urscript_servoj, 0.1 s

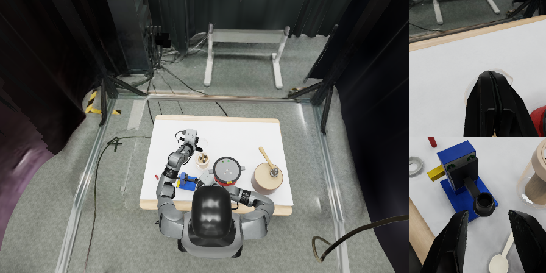R joints -37 -29 62 -18 60 37 -32, 248 51 130, 51 61 -61, 77 -64 0, 37. L joints -51 26 -14 7 -44 60 9, 436 74 239, 79 -36 -49, -37 -93 7, 0. Camera -124 22 1224, 50 1 -87, 2 -100 0
servoj([-0.6413, -0.5004, 1.0884, -0.3210, 1.0454, 0.6450, -0.5551]) # right
rq_move(138) # right
servoj([-0.8891, 0.4504, -0.2376, 0.1267, -0.7755, 1.0491, 0.1590]) # left
rq_move(255) # left

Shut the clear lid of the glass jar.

servoj([-0.6393, -0.4624, 1.1146, -0.2385, 1.0049, 0.6010, -0.5013]) # right
servoj([-1.0505, 0.3101, -0.2887, 0.4125, -0.6890, 1.0207, 0.2615]) # left
